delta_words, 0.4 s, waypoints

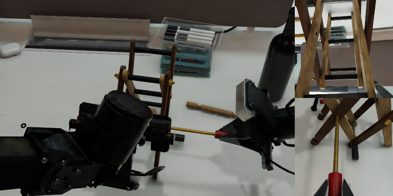R 152 520 442, -84 50 21, 18 -10 98, 16. L -26 450 427, 19 47 86, -98 0 21, 80. Camera 625, 0 69 72, 100 0 0

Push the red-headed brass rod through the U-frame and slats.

R right 6 cw 1 close 16 L left 5 away 3 ccw 1 close 42
